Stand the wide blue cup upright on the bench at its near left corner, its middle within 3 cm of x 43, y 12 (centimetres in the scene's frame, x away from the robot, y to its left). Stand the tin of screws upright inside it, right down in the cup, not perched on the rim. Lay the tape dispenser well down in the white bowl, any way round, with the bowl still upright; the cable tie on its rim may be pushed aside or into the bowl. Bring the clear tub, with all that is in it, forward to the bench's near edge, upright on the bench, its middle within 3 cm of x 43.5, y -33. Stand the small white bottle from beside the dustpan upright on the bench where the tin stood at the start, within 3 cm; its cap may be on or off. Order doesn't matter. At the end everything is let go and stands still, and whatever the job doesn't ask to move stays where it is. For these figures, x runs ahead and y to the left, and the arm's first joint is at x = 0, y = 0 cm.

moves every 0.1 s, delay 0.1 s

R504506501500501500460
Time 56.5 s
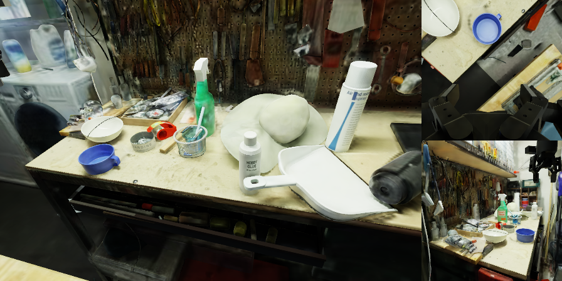C534 R382536371501600500551499414085

R507513501501501500460
R517531503502503501460
R523545504502504502467
R533561505503505503482
R536569506503505503493
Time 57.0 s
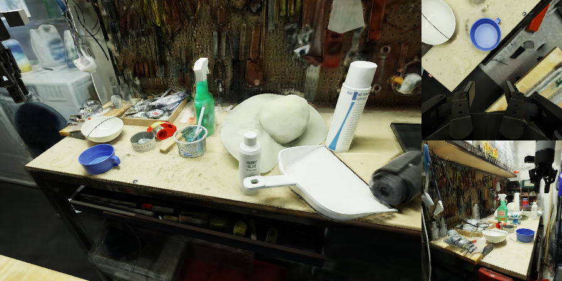C534 R389547373501600502548502412040

R539574506504506503500
R538574506503507503500
R535568505503506503500
R531562504502505503500
R521543503502503502500
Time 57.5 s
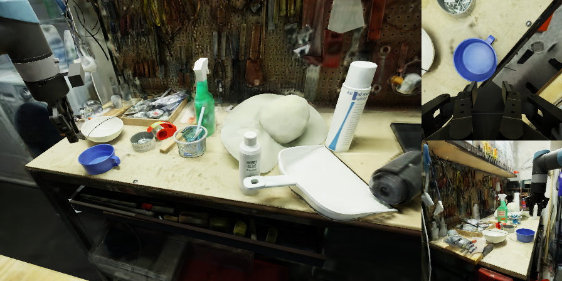C534 R406577376497600508540508409036

R514530501501502502500
R505514500
R501508499
R498503499
R498503499
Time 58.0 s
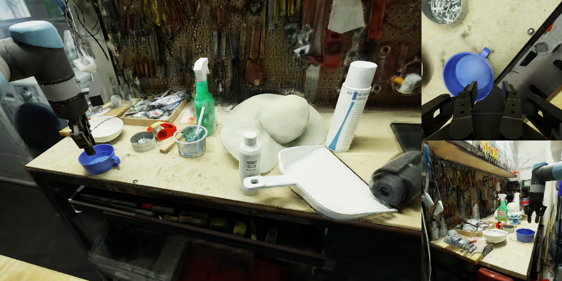C534 R411586377496599510537510408036

R498503499
R498503499
R498502499
R499502499
hold
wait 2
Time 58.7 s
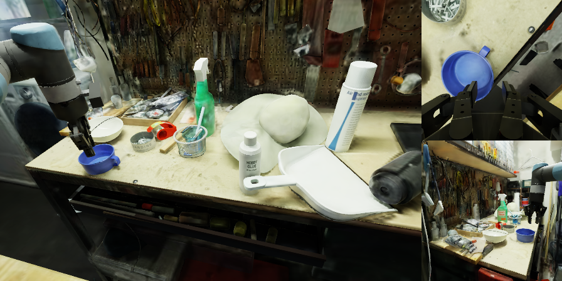C534 R411587376496599509537510408036

hold
R499505500
R499511501
R498522501
R498529502
R498531501
R499527501
